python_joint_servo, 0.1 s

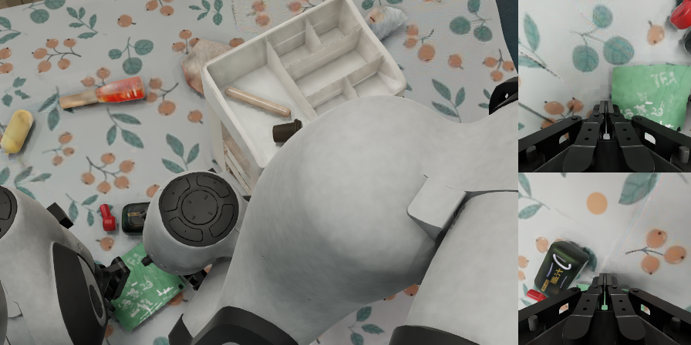R joints 43 25 -3 -143 -6 183 68, 398 87 27, 21 15 -97, -89 -38 -26, 2. L joints 0 10 -10 -161 -20 167 -59, 347 191 26, -6 -10 -99, 41 -91 6, 1. Camera 118 39 876, 39 -11 -91, -26 -97 0
right.servo_j([0.751, 0.428, -0.058, -2.495, -0.103, 3.186, 1.179])
right.gripper.move(0.002)
left.servo_j([-0.001, 0.172, -0.167, -2.806, -0.356, 2.919, -1.026])
left.gripper.move(0.001)

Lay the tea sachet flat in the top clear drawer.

right.servo_j([0.755, 0.388, -0.045, -2.506, -0.100, 3.163, 1.184])
right.gripper.move(0.000)
left.servo_j([-0.017, 0.126, -0.164, -2.808, -0.338, 2.880, -1.058])
left.gripper.move(0.000)
